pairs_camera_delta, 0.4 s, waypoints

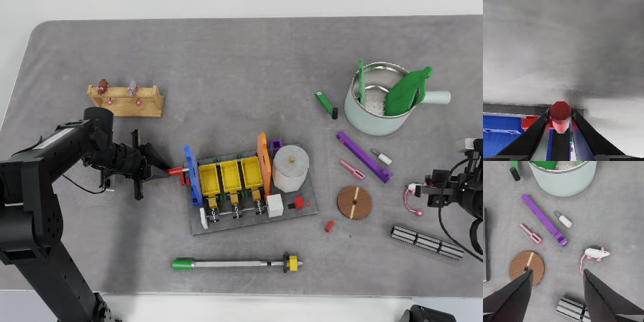R 353 35 687, -7 -21 97, 100 5 9, 39. L -179 24 913, 66 26 70, -17 -86 48, 15. Camera 866, -3 -41 -91

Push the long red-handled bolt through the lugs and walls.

R: position x=+0 y=+0 z=+0 grip=+1 | L: position x=+3 y=-2 z=+2 rotation rx=-14.3 ry=+2.3 rz=-0.6 grip=-15
